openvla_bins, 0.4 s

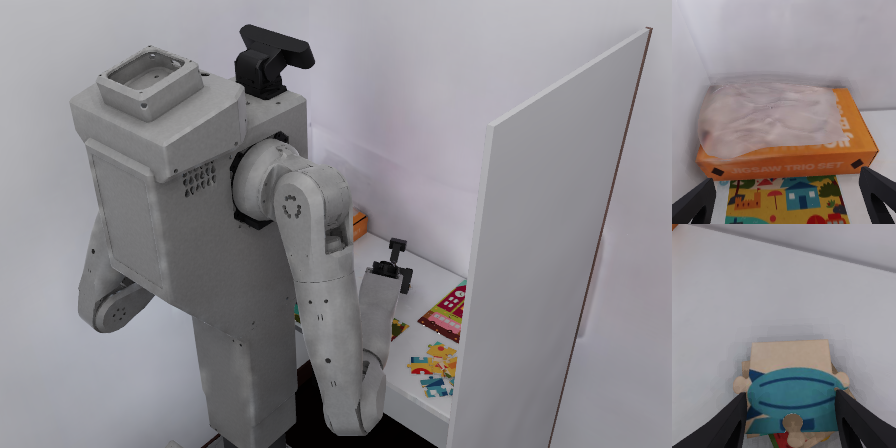R 161 149 2038, 21 9 97, 95 21 -22, 53. L -120 -53 2121, 60 -11 79, 76 38 -52, 89. Camera 1307, 0 -83 -56

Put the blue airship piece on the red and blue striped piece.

130 133 127 128 128 129 110 128 128 128 128 128 128 253
